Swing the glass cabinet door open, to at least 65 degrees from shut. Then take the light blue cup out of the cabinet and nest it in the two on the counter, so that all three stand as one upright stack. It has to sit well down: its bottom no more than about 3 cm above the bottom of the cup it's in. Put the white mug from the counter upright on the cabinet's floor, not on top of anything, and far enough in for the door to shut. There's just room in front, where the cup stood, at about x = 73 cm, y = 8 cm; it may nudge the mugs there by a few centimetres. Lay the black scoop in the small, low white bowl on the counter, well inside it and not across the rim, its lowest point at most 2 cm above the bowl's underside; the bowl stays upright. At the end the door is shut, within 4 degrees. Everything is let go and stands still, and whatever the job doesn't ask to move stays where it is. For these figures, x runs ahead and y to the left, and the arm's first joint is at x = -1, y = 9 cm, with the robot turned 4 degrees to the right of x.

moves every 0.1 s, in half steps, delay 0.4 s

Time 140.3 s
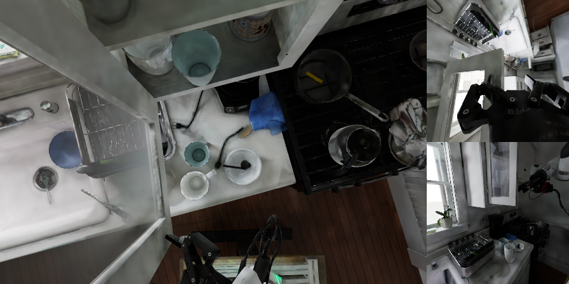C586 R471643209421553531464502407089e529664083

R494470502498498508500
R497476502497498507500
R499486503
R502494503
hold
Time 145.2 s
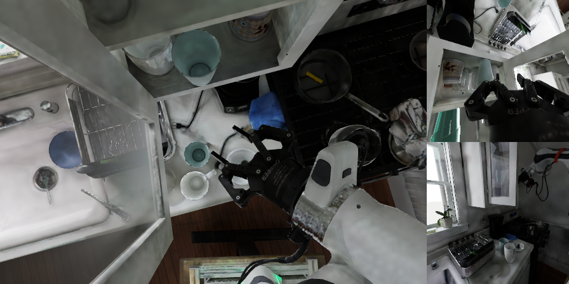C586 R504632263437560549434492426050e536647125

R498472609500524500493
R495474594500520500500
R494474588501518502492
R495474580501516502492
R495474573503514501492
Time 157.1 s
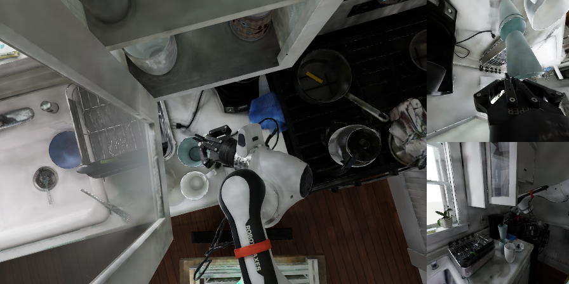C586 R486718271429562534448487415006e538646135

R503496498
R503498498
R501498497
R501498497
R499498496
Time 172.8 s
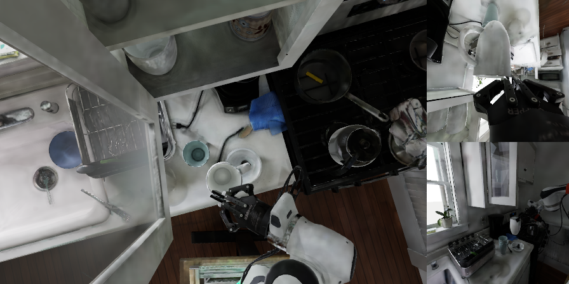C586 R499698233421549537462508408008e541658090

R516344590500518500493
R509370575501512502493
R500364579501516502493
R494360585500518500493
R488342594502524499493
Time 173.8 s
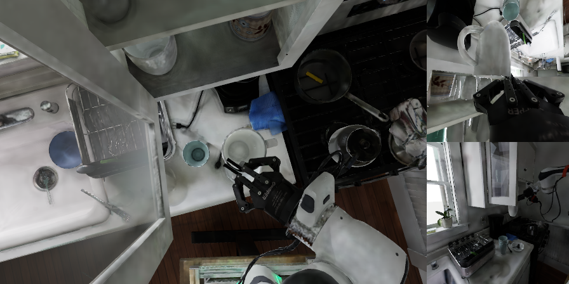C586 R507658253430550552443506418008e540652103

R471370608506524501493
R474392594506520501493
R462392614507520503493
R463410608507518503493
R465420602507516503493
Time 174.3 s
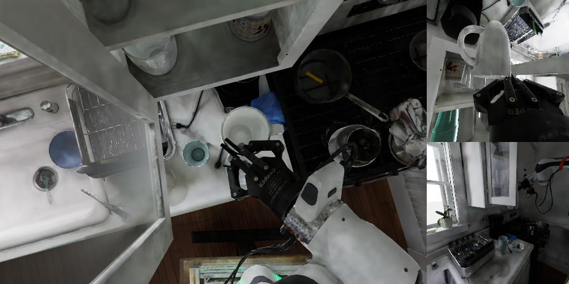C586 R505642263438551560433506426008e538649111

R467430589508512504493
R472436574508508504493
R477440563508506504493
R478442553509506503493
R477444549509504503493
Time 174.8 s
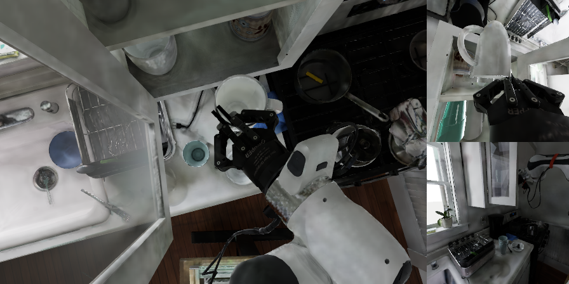C586 R501632276447552567425507435008e536647123

R477444544509504503493
R475446543511504505493
R475446543511504505493
R477448537509504503493
R480450532509502503493
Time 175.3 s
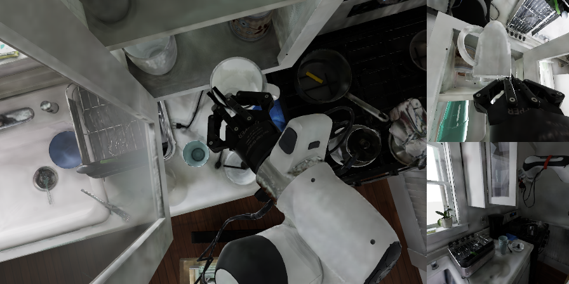C586 R499630283449553568422507437008e536646130

R482452527509502503493
R484452523511500505493
R484454523511500505493
R483454521509500506493
R483458518508500504493
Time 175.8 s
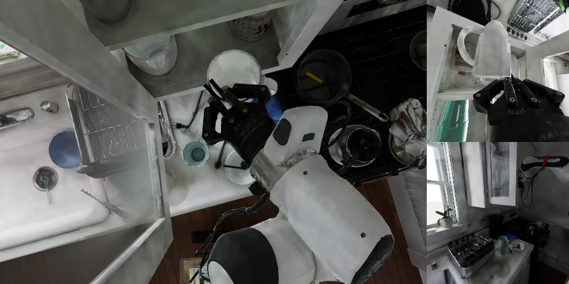C586 R498629286451553569421507439008e536646133

R487466513507500503493
R493476507
R499486503
R502496499
hold
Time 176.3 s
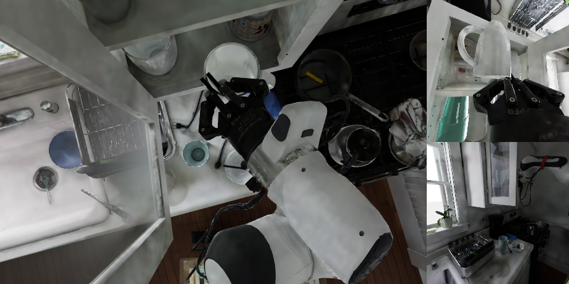C586 R497626288450550571421507439008e536646135

R501504497
R499504496
R499504496
R501504497
R501504497
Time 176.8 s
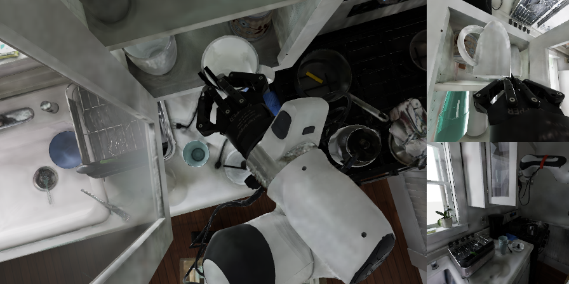C586 R496623289450548572421508440008e536646137

R501504497
R501504497
R501504497
R493506526
R486510552
R485508560
R481502573
R482496574
R481492570
R483488554
R483488547
R482490538
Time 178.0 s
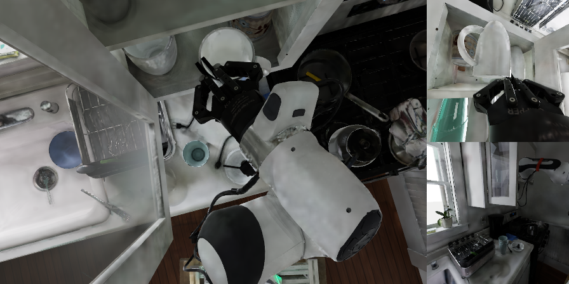C586 R495627296451550572420508440008e537647142

R481490537
R480492532
R482494527
R482496527
R480500525
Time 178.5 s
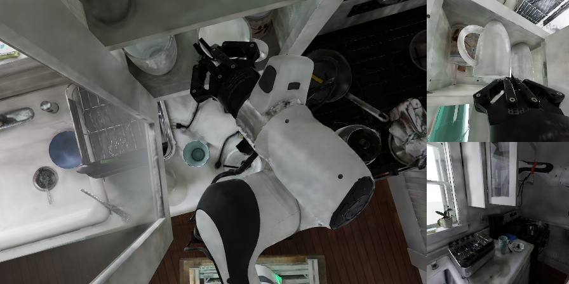C586 R494627304451550572420508440008e538648151

R480504525
R482504524
R482504519
R484504515
R484504513
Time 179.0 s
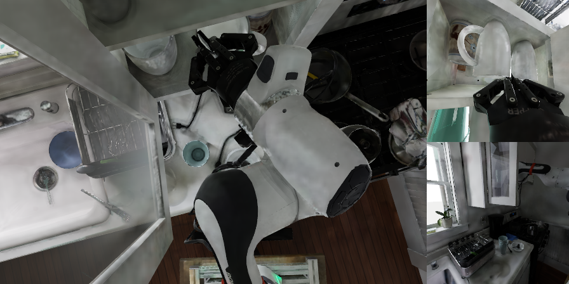C586 R493627307451549572420508440008e538649154

R483504511
R483504511
R485504510
R491504508
R496504505
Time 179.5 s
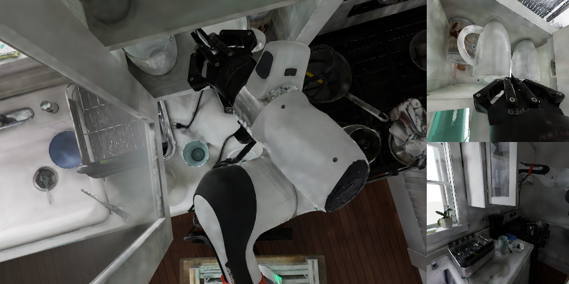C586 R493627308451549572420508440008e538650156

R501504502
R503506501
R503506498
R503506498
R503506498
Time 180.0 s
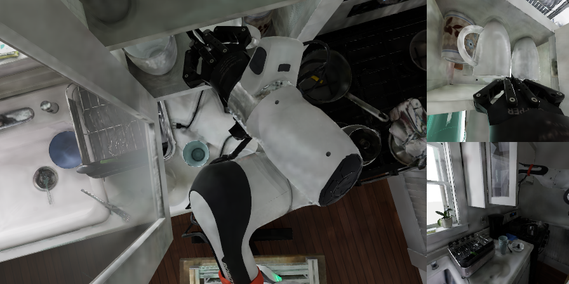C586 R491627310450548572421508440008e538650157

R503506498
R503506498
R503506498
R503506498
R503506498497500499517
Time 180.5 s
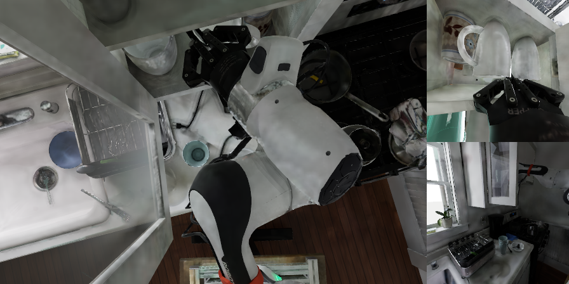C586 R491627310450548572421508440008e538650158

R503506498497500499517
R503506498497500499517
R499504496497498499508
R496502493
R496500493
R496500493
R497500495
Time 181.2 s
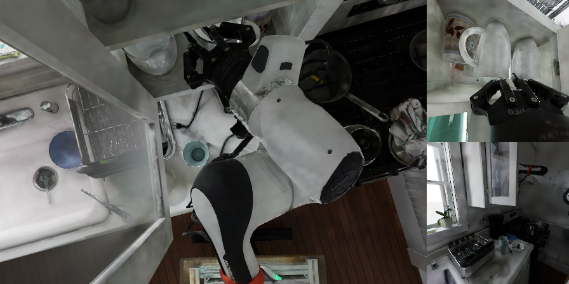C586 R491628310450548572420508440025e538650158

R497500495
hold
hold
R515484478
R529470457
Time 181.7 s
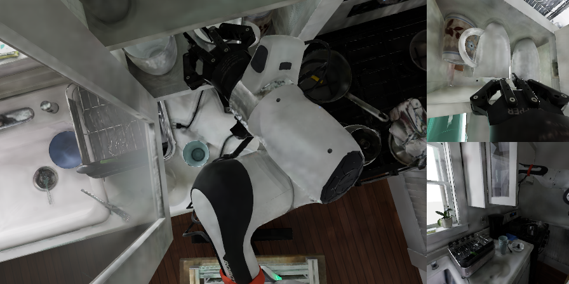C586 R491628310450549571421508439025e538650158

R534466454
R537468432504504502506
R537478418505506504506
R534492410504508502505
R535502400504512502509
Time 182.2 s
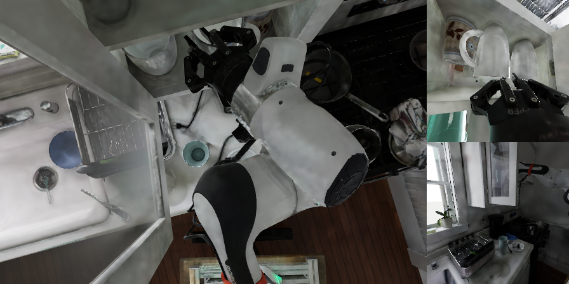C586 R492627307450550571421507439025e538650156

R534510396505514504509
R534516391504516507508
R531516420506514506500
R534516420506516506510
R535516419506516506510
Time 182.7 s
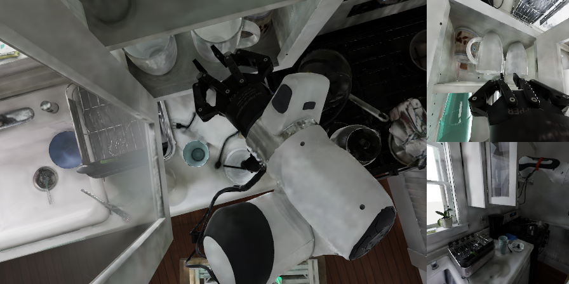C586 R497622294451549572419506441037e537647143

R535516412507518507508
R531510431507516507500
R530510425507518507509
R529512421506518508509
R531512412507520510507
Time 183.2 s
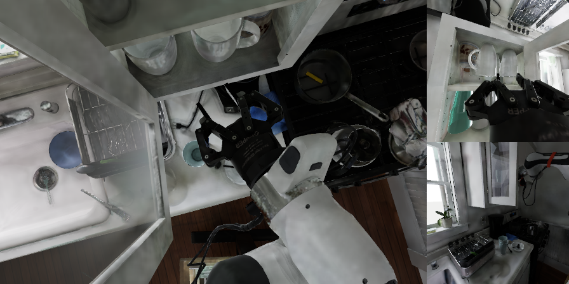C586 R500624279454549575416505446051e535647124

R529508431507518507500
R525510426507518507510
R523512422507520507510
R523516415508522509510
R523512437509520506500
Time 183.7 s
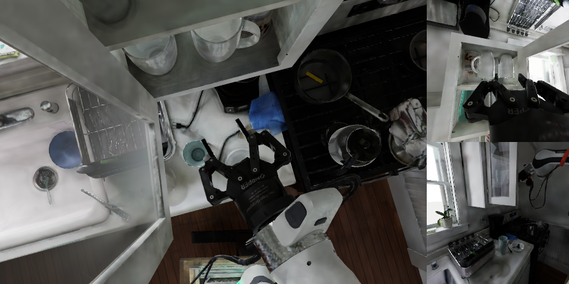C586 R503626264458547578413503451060e533650108

R517514431509522506505
R513516429509524503505
R509520420509528503505
R511516440508524502500
R510520436510526501505
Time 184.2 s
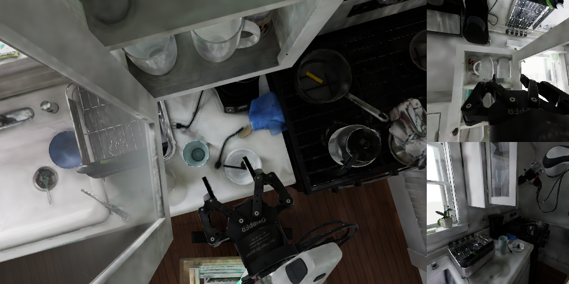C586 R504628249462546581410501457070e530657093

R508522432509528499505
R503526424509532499500
R507520442507528500500
R502524438507528500500
R502526434506528498500
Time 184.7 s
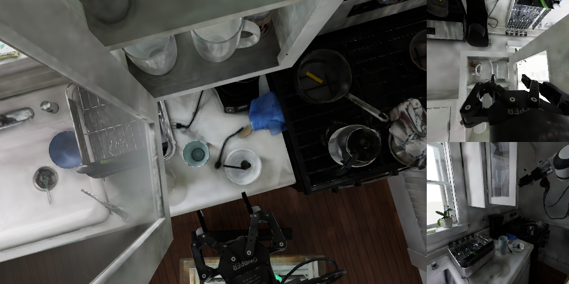C586 R502630236468543584406499465078e526667081

R496528426506530498500
R502520441506526498500
R496520440509528499509
R491522439509528499509
R482526433507530500507
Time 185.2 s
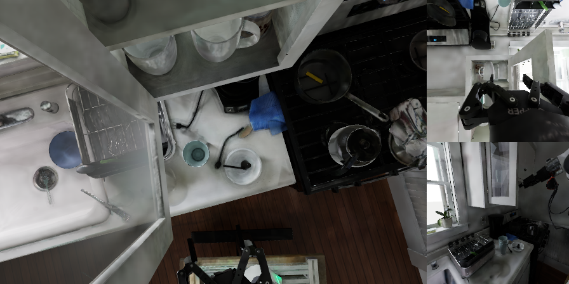C586 R498634223478542588403499476080e519679071

R489518450506524498500
R475514462508522497500
R461512473506518498500
R459510482506516498500e481534496
R445506489506514498500e484520498
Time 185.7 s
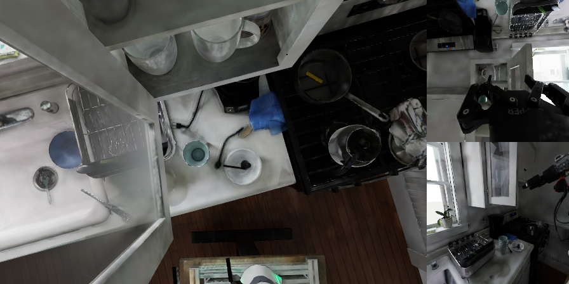C586 R492638210487541590401499486089e513693064

R432500492504510499500
R432496495506506501500
R439494521
R455492541
R465488556e486456526
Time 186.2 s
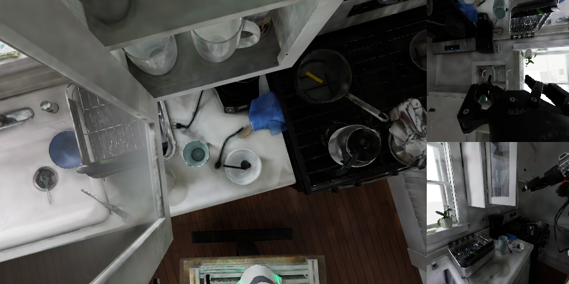C586 R483642204494539592400500494089e510701062

R478482568e487446530
R488476568
R494474564
R496472555
R496474548
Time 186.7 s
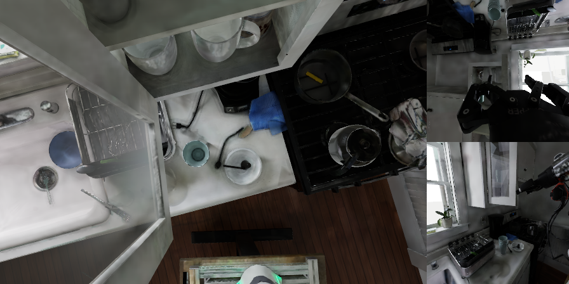C586 R473645205496539592400501495089e508701063

R495474544506502498500
R497474543506502498500
R497474543506502498500
R498474540506502498500
R497474535508502497500
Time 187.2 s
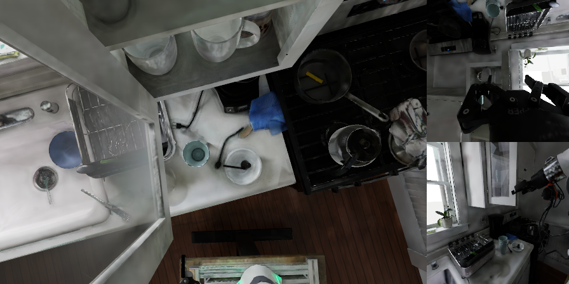C586 R473645212495540591400499495089e507696066

R495474529508502497500
R495474525508502497500
R497476524508502497500
R498476523508502497500
R499480520506502498500
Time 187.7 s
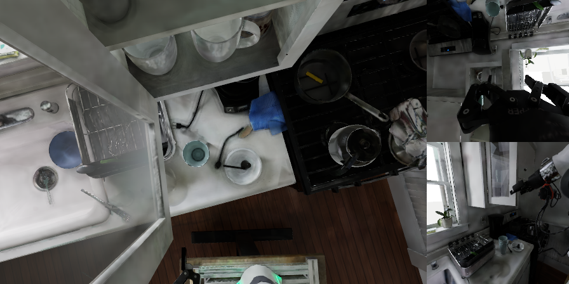C586 R473645215495541591400499495089e506693067

R498486516
R498492508
hold
hold
R499502496
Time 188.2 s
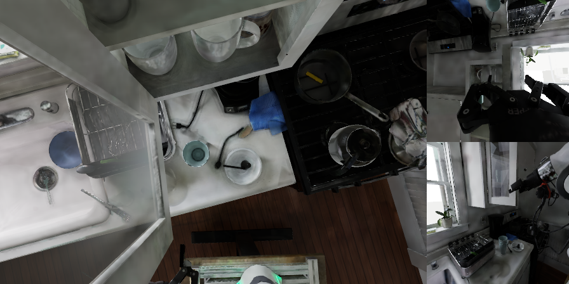C586 R473642218496538592400500496089e505692069

R501502494
R501504494
R501504494
R501504494
R501504494
R501504494
R501504494
R502504496
R503504498
R504504499
R504504499
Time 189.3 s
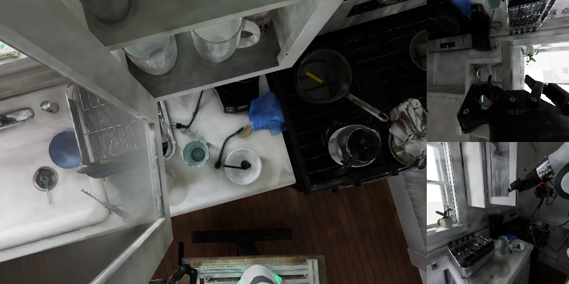C586 R472641219496538593400500496089e505691070

R504502499
R503502498
hold
hold
hold
hold
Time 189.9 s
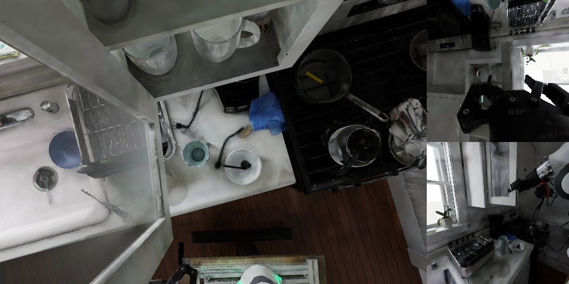C586 R472642218496538592400500496089e505691069

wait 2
R519498504
R539498508
R555500511
R562500514
R564500517
R566500521
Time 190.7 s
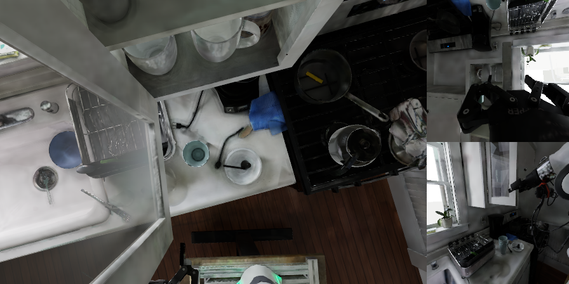C586 R474642218497538593400500497089e505692069

R571498525
R578498530
R582498537
R584498543
R563498540501494497500
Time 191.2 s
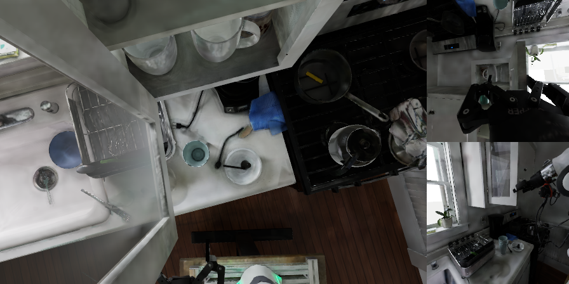C586 R486642220497538592400499498089e508691068

R561498546501494497500
R562498550501494497500
R550496543
R556496552
R560496558
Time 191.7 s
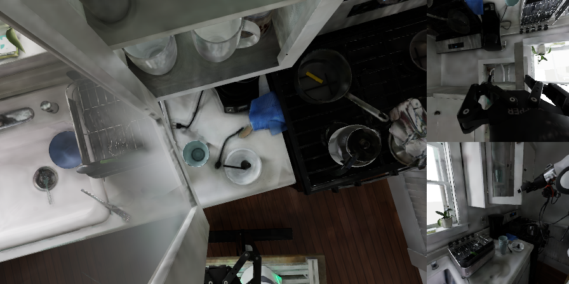C586 R501642225498538593400499498089e511687069

R550496551
R554496560
R556494566
R544494560
R547494567
